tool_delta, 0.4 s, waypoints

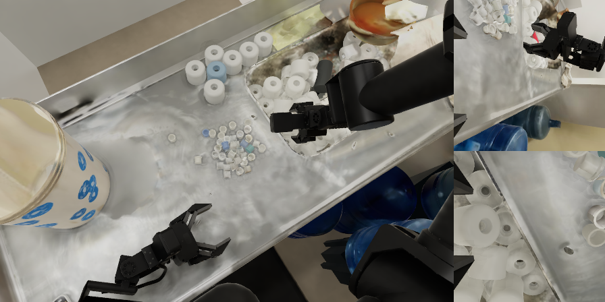R 198 766 348, -20 92 34, -8 -37 93, 67. L -17 689 64, 81 35 47, 50 0 -87, 79. Camera 880, 0 94 33, 100 0 0

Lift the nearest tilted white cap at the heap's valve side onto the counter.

R500500537500500500501 L500500500500500500501
